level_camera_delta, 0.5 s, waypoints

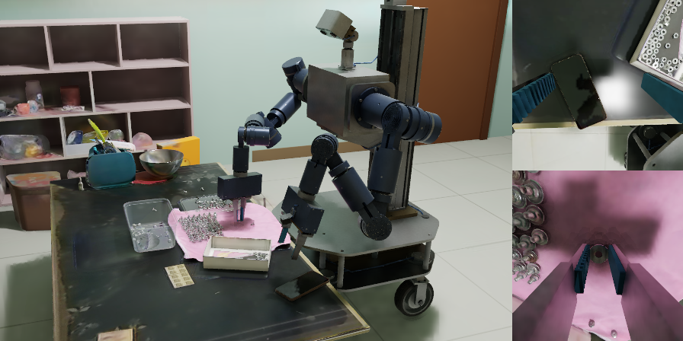R -62 824 1759, -4 99 -10, 83 9 55, 20. L 93 736 1373, -29 95 -7, -33 -3 94, 91. Camera 848, 0 34 94, 100 0 0

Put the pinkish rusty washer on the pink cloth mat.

R508502496500503500489 L500500500
